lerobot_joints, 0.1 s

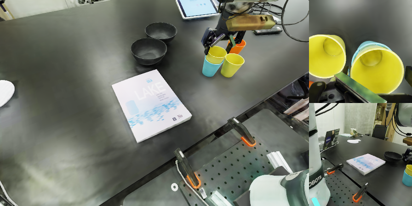R joints -16 18 -7 -133 4 151 -7, 477 -209 110, 0 0 -100, 34 94 0, 88. Camera 139 273 483, 50 -30 -81, -47 -88 3
{"j1.pos": -15.9, "j2.pos": 17.5, "j3.pos": -7.5, "j4.pos": -133.3, "j5.pos": 4.0, "j6.pos": 151.3, "j7.pos": -7.3, "grip.pos": 99}

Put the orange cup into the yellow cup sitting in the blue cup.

{"j1.pos": -15.7, "j2.pos": 15.6, "j3.pos": -7.8, "j4.pos": -133.4, "j5.pos": 3.5, "j6.pos": 149.4, "j7.pos": -7.1, "grip.pos": 100}
